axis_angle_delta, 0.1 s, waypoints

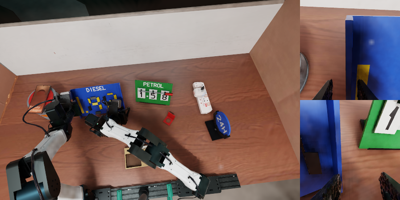R 409 68 72, 74 -46 -48, -33 -88 33, 42. L 458 334 118, 85 6 -52, 7 -100 0, 24. Camera 49 -50 878, 45 -3 -89, -10 -99 -2

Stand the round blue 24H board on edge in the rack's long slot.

right position: 0.5 -2.2 5.4; rotation: 0.94 0.12 -0.32 3.9; gripper: 4.1
left position: -1.0 -0.2 1.4; rotation: 0.07 -0.85 -0.51 1.8; gripper: 2.4
